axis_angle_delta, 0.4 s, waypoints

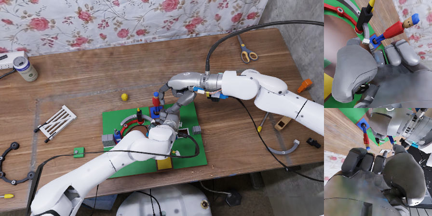R 509 -47 251, -27 41 -87, -91 -41 8, 23, tips -67 -148 224, -63 -180 226, -24 -140 128, -9 -151 127, 10 -155 115. L 530 -1 78, 58 64 -50, 61 -75 -25, 31, tips -68 153 208, -66 192 209, -31 151 116, -11 156 108, 6 158 101. Camera 112 38 1037, 45 -8 -89, -17 -98 0

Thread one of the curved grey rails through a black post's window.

right position: 0.0 0.0 0.0; gripper: 2.6; thumb: 0.0 0.0 0.0; index: 0.0 0.1 0.0
left position: -2.1 -2.5 2.0; rotation: -0.18 -0.39 -0.91 0.7; gripper: 3.3; thumb: 0.0 0.1 0.0; index: 0.0 -0.1 0.0; ring: 0.0 0.0 0.0; little: 0.0 0.0 0.0
